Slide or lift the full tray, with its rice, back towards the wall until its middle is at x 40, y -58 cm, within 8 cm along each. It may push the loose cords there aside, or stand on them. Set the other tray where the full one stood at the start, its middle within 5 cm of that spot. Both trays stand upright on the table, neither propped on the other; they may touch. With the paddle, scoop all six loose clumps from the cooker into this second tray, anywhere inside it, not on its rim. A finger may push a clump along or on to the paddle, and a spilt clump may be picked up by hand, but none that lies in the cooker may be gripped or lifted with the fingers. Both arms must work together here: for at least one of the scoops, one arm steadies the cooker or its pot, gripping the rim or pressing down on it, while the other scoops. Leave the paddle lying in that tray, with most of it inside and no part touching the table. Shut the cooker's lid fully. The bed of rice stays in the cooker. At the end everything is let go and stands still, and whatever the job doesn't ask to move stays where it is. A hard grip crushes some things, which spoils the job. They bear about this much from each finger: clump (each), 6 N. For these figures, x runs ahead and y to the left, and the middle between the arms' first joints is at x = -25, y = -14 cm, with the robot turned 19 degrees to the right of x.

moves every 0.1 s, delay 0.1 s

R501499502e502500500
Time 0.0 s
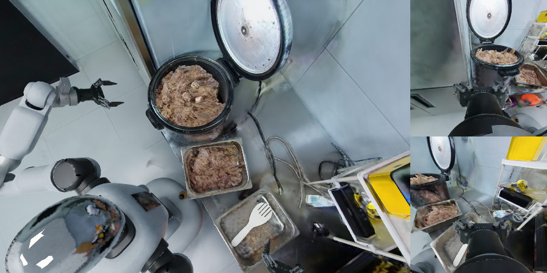C574 R578733211532557576593495465102e478702108 L409734366575557534542499409102e315705259

R504496508501499499500e507499500
R508490517503498497500e515497499
R513486525505498496500e522495499
R515483533506498497500e529493500
R516480541507498497500e537492501
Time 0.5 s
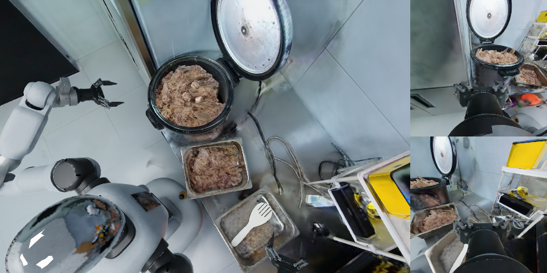C574 R582728219533551580594493466102e485701108 L409734366575557534542499409102e315705259

R517477548508497496500e542490504
R516475554509497497500e547489507
R515474559510498498500e551488511
R514474563510499500500e554486515
R511476566510500502500e557485520
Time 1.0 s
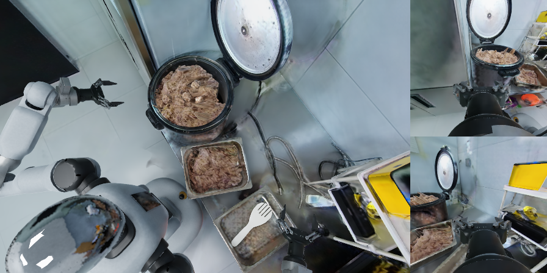C574 R591714246533534588594494467102e508695112 L409734366575557534542499409102e315705259

R509478569510501503500e558485526
R506484570510502506500e558484532
R503491570508503508500e557484538
R500500568505504510500e555484544
R495508567503505512500e552485550
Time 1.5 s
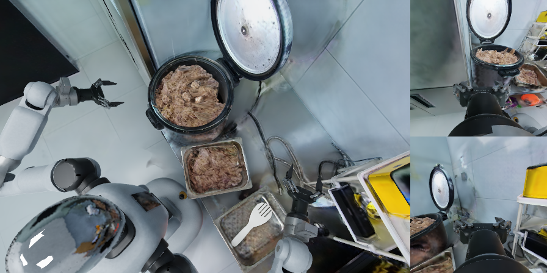C574 R596705281536522591592511462102e536687128 L409734366575557534542499409102e315705259

R491518564501507514500e548486555
R485528560498507515500e543485560
R479536555494507514500e538486563
R474545547491508514500e532488565
R467552539489509514500e526489567
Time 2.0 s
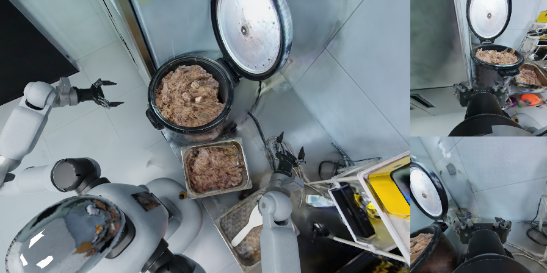C574 R590718311542535584579532447102e559680157 L409734366575557534542499409102e315705259

R462558528486509513500e520490567
R457559519483508512500e514492565
R455558509482507510500e508494563
R454554500482507508500e503494560
R454551491481507507500e499495556
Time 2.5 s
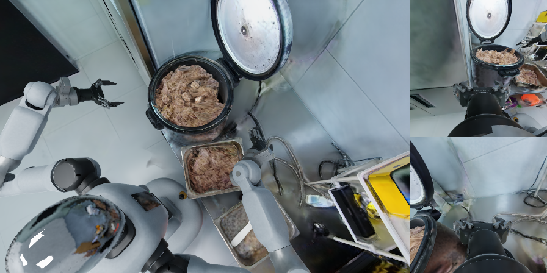C574 R570747320544566561560530426102e567676190 L409734366575557534542499409102e315705259

R456544486481505505500e496497552
R460537483482505504500e494498546
R465531481484504503500e493499540
R470523482487503501500e493499532
R477518482489503501500e493499525
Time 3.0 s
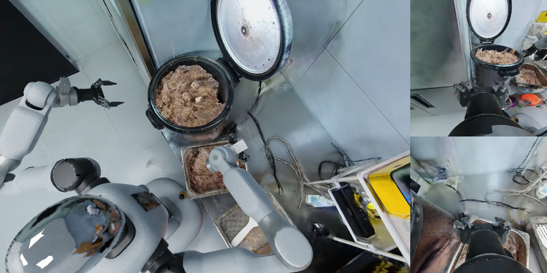C574 R548769309543585530549506413102e564674214 L409734366575557534542499409102e315705259

R483512487492502501500e495499518
R492506493496501500500e497500510
R497503497e499500504
R499502498
hold
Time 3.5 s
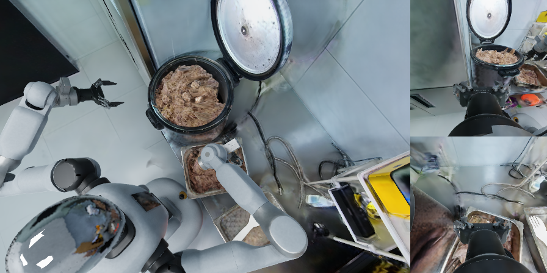C574 R544772306543587523548500412102e563674221 L409734366575557534542499409102e315705259

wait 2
R500515500
R500529500
R500534498
R500531499
R501527500
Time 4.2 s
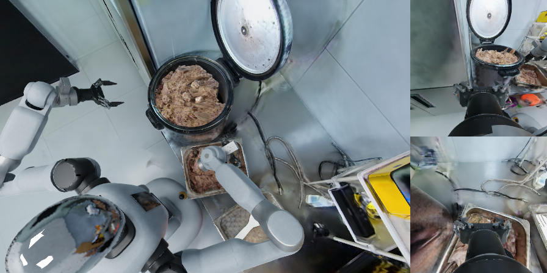C574 R543783306542587523548500412102e562679223 L409734366575557534542499409102e315705259

R501525499
R507514505
R512505510500499499500e498496506
R517499514e498494504
R519498514501499498500
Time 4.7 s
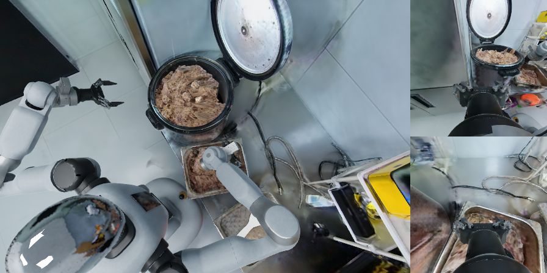C574 R546790308542588523549500413102e562682225 L409734366575557534542499409102e315705259

R523499514501498498500
R529498516502498497500
R535497516503499496500
R537497516503498496500
R537497517502498496500
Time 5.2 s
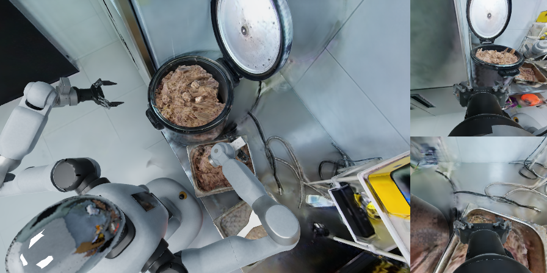C574 R555790315543586528554500416102e562682225 L409734366575557534542499409102e315705259

R538497517502498495500
R537497518503498495500
R536497518503498496500
R534498519503498496500
R535498518503498495500
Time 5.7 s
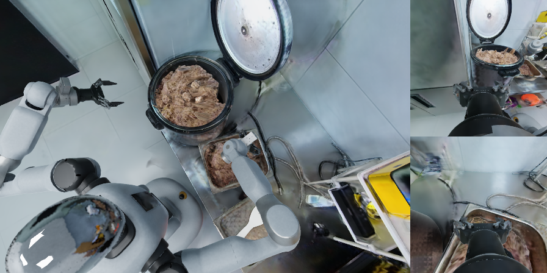C574 R570790324546582534559500419102e562682225 L409734366575557534542499409102e315705259

R533498518502497495500e496495509
R533498518502498495500e496495510
R533497519503498495500
R532497518503498495500
R531498516503498496500
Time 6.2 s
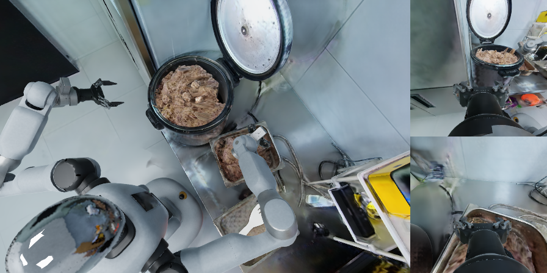C574 R583790334549577540563500423102e560682229 L409734366575557534542499409102e315705259

R528498517503498496500
R528498516503498496500e495499511
R527498516503498496500e494498512
R527497516502498496500
R527496517502498496500
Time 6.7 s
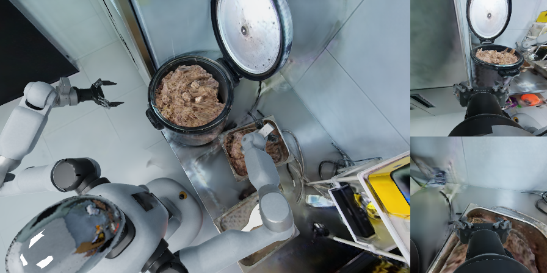C574 R594790343550573546568500426102e558683233 L409734366575557534542499409102e315705259

R527496517503498496500
R526497516503498496500
R525497516503499496500
R524497516503499496500
R523497516503498497500
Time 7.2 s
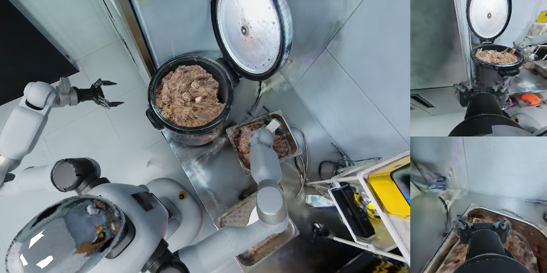C574 R604789352552568552571500429102e556687238 L409734366575557534542499409102e315705259

R524497516503498497500
R524497516503498496500
R523497516503498496500
R522498515503499496500
R521497514504499496500
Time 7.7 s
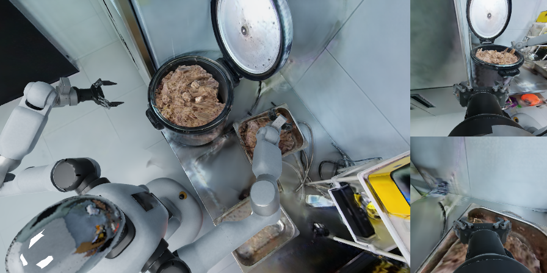C574 R613789361552563558574500433102e552692242 L409734366575557534542499409102e315705259

R511488502502499497500
R503478490e509475491
R495469487501500499487e513464485
R490468486500500499487
R486468485499500501477
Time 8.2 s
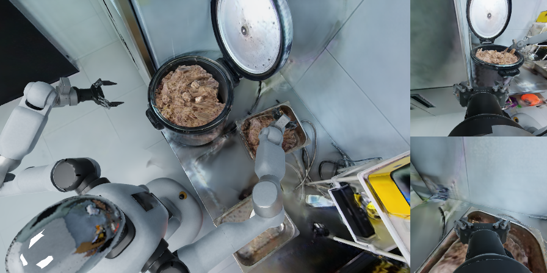C574 R614779358554559560574499433092e554686240 L409734366575557534542499409102e315705259

R485465485500499501484
R492477491501499500490
R497493497
hold
hold
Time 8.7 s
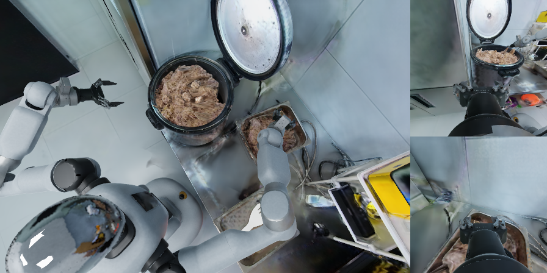C574 R610770355553559560575500434076e557676233 L409734366575557534542499409102e315705259

R498499485499502501500
R495499470498504501500
R493497464499504501500
R493499478
R493500477499501502500
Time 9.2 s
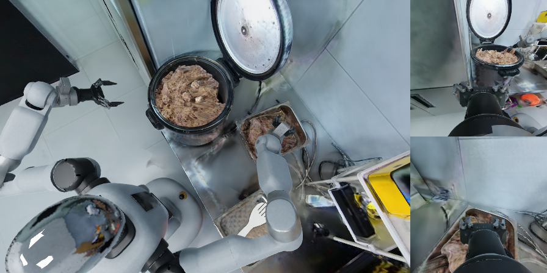C574 R609770344555561557572499430076e560672227 L409734366575557534542499409102e315705259

R492497470499502502500
R493497463499504502500
R494499477
R493499478499501501500
R493497470499503501500
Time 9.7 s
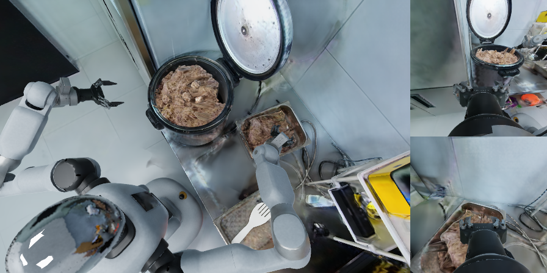C574 R606769331556563553569500428076e562668217 L409734366575557534542499409102e315705259

R493498464499504502500
R493499478
R494499477499502501500
R493497470499503501500
R492498464499503502500
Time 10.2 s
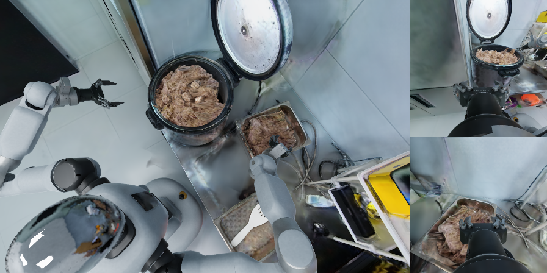C574 R603769316557565549565500424076e564664207 L409734366575557534542499409102e315705259

R494498478
R495498478499502501500
R494497470499503501500
R492498464499503501500
R494499477
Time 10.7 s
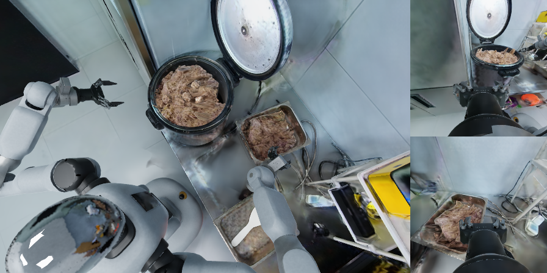C574 R600768301558568545561500421076e564661196 L409734366575557534542499409102e315705259

R494498478499502501500
R494497470499503501500
R492497465499504502500
R494499477
R494498478e497503476
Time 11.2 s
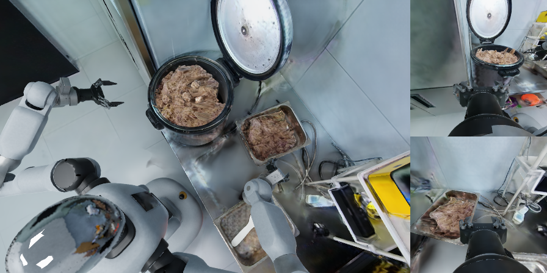C574 R597767287559570541557500418076e563660184 L409734366575557534542499409102e315705259

R494499470499502501500
R492501463499503502500
R494499479
R495501476
R495500470500501500500
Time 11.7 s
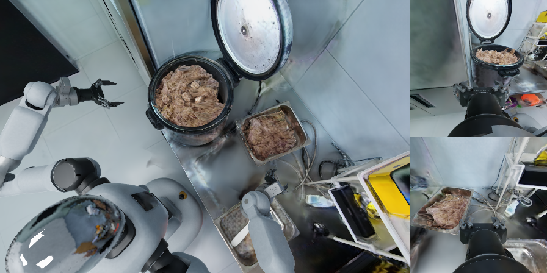C574 R594767273559571539555500417076e561661170 L409734366575557534542499409102e315705259

R493503463
R495501478
R495501477
R496500470
R494504463
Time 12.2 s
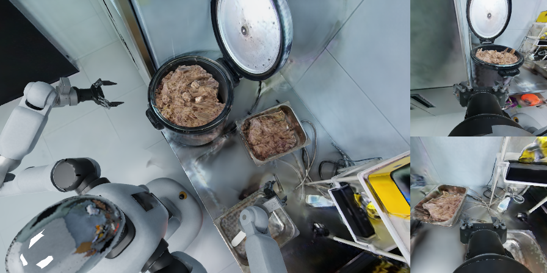C574 R592767259560571538555499417076e554668153 L409734366575557534542499409102e315705259

R495502477
R495501478501501500495
R496500471501500499495
R491505467503502502500
R497499478504504501500
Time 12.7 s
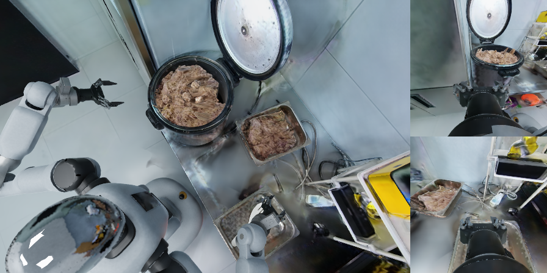C574 R589769244560571538556497417072e534697127 L409734366575557534542499409102e315705259

R497500475e466507482
R495501470e459500478
R494505462
R496503475
R497502475e474484487
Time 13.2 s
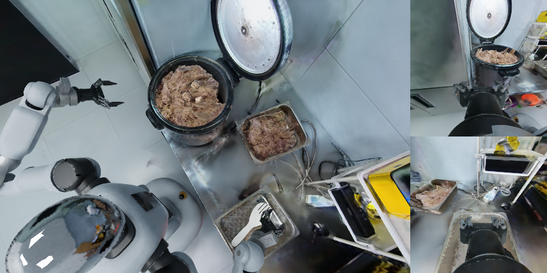C574 R587770230560570538554499416072e510708115 L409734366575557534542499409102e315705259

R496501470e467476484
R495504461500500499500
R496503474
R496503474500501500495e479476492
R495501470500500500495e476468492
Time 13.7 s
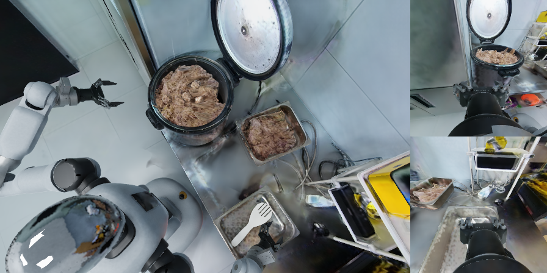C574 R585771216561569539554500416071e494702109 L409734366575557534542499409102e315705259

R495505462
R498503472
R499502478
R499501480e484486498
R499502479e485487499
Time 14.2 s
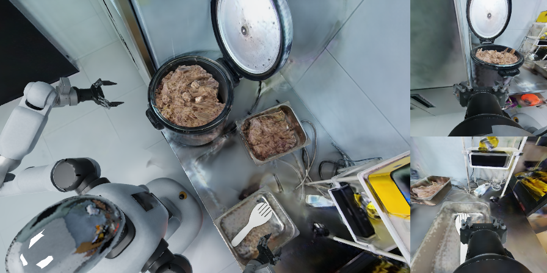C574 R583772204560569540555500416067e483692107 L409734366575557534542499409102e315705259

R499502483
R499501487
R500501489
R500501491
R501500492e489504501
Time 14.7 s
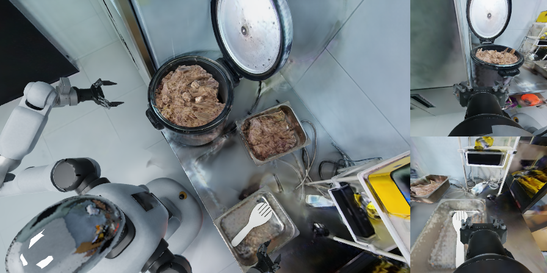C574 R582772197561569539554500416067e477688106 L409734366575557534542499409102e315705259

R501500493e489505501
R501500493
R500501494
R500501494
R501500496
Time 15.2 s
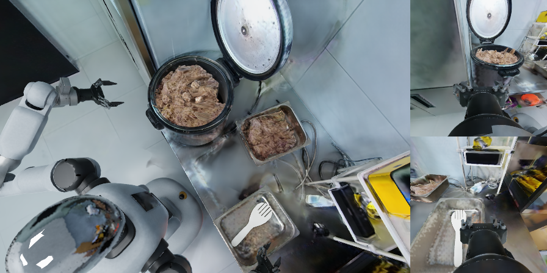C574 R582773195561569539554500416067e474689107 L409734366575557534542499409102e315705259

R501500497
hold
hold
R501513499500500499494
R501524499500500499494
R498522500
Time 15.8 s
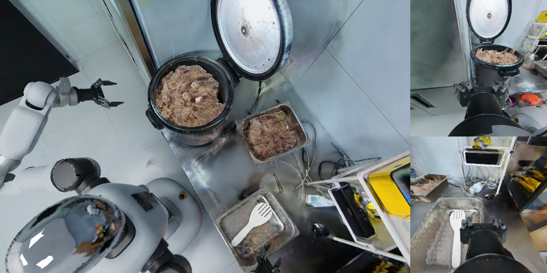C574 R582775194562568539554499416064e474690107 L409734366575557534542499409102e315705259

R500518500500500501494
R501517500500500500494e504511501
R500517499e503511501
R500511500
R501509500500500500494
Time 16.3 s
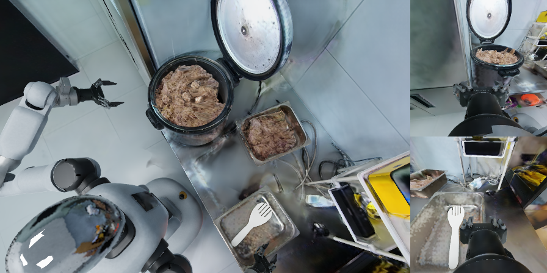C574 R582784194561569539554499416056e477693107 L409734366575557534542499409102e315705259

R501508501500500500494
R501508500
R501507500
R501506500
R500506500
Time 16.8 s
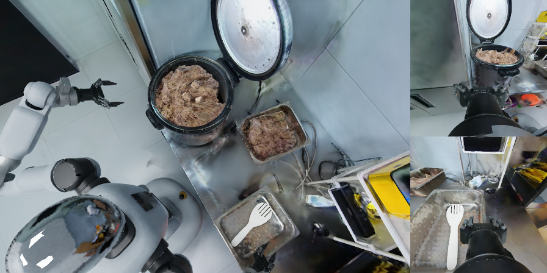C574 R582788194561569539554500416051e479695107 L409734366575557534542499409102e315705259

R501505500
R501505500
R501503500500500500460
R501501500500500500460
R501500501500500500460
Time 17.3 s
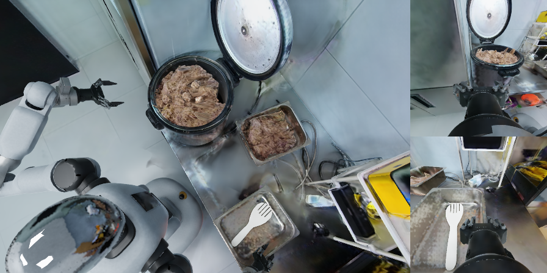C574 R582790193561569539554499416020e480695107 L409734366575557534542499409102e315705259

R500500502500500500479
R500500501500500500486
R500500501500500500486
R500500501500500500486
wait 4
R499499515500494500490
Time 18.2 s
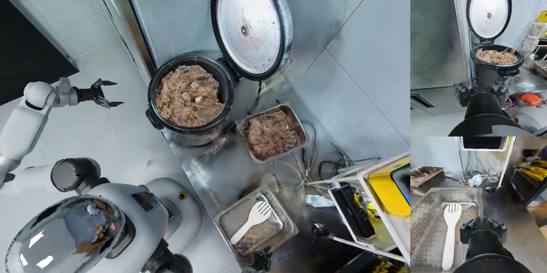C574 R582790194561569539554500416014e481695107 L409734366575557534542499409102e315705259

R498498530500488500490
R498498524500491500490
R498499523500491500490
R496499531500487500490
R495500524501490500490
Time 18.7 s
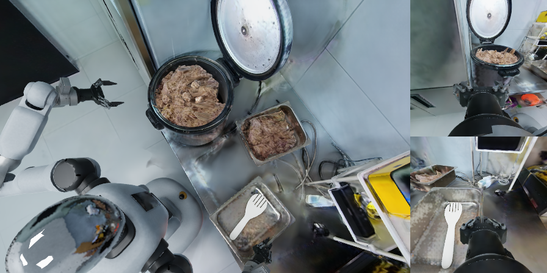C574 R581790206554569548567499426013e489695107 L409734366575557534542499409102e315705259

R494500522501490500490e521493502
R492500528500487500490e529492504
R493500522500490500490
R491500521500490500490
R488501527500486500490
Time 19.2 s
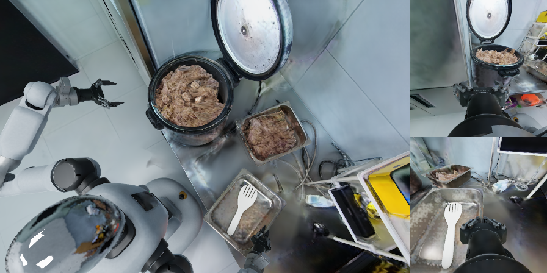C574 R577789218544569558580500440013e500693109 L409734366575557534542499409102e315705259

R489500521500490500490
R489500519500490500490
R485500527500486500490
R488500521500490500490
R488500519500491500490
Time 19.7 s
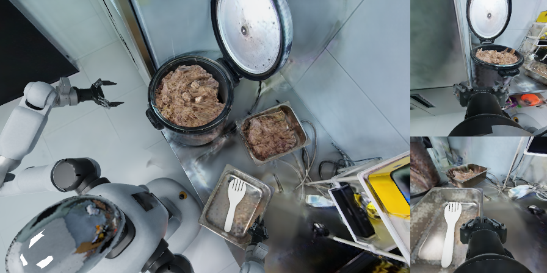C574 R571790231531569566591500458013e511692112 L409734366575557534542499409102e315705259

R483500526500487500490
R486500520500490500490
R488500519501490500490
R484500526501487500490e529493515
R487499520500491500490e523493512
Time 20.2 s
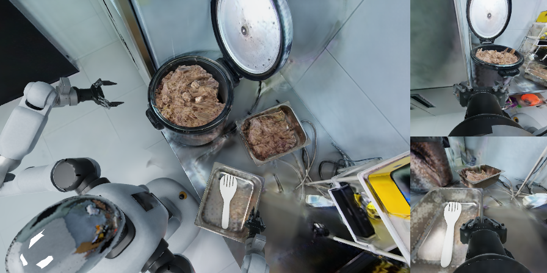C574 R564790241518569570597500475013e520690117 L409734366575557534542499409102e315705259

R487500519500491500490
R483500526500488500490
R486500520500491500490
R488500520500492500490
R486501527500489500490
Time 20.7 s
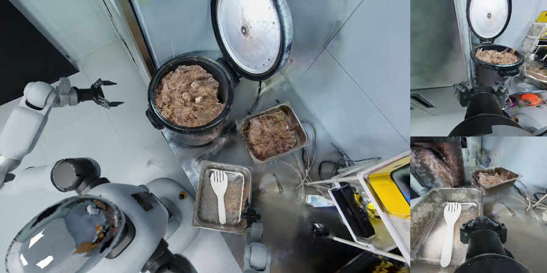C574 R557789252507569572600499492013e534688125 L409734366575557534542499409102e315705259

R490500521500491500490
R492500520500492500490
R490501527500490501490
R491500521500492500490
R494500522500493500490
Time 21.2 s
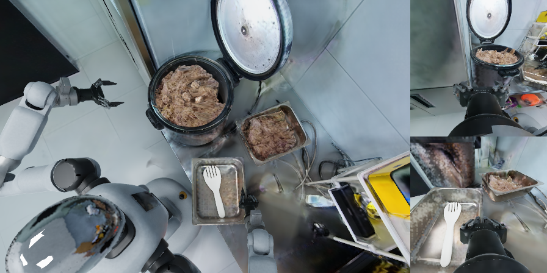C574 R551789265494569572600500508013e547685138 L409734366575557534542499409102e315705259

R494501529500492500490
R496500522500493499490
R498500521500494500490
R498501529500492500490
R498500523500494499490
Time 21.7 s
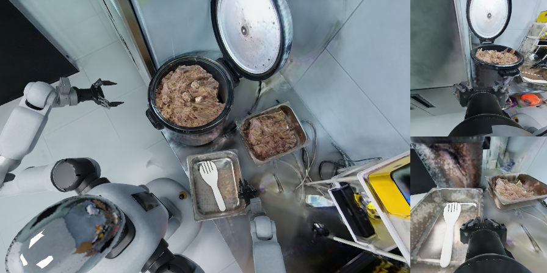C574 R548790277485569571598500520013e556682151 L409734366575557534542499409102e315705259

R500500520500495499490
R501501522500495500490
R501500521500496500490
R503501516500497500490
R503501515500497500490
